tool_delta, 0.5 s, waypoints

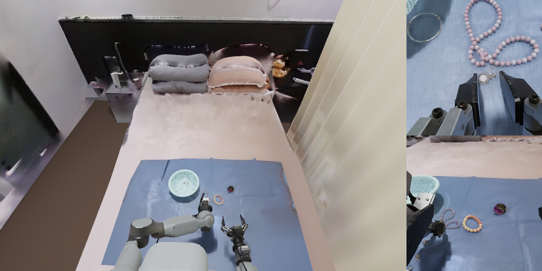R 161 1154 465, -10 24 97, 100 2 9, 100. L 13 1384 631, -1 79 62, 100 0 1, 22. Camera 1395, 0 73 69, 100 0 0

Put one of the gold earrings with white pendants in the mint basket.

L502501471500500500491
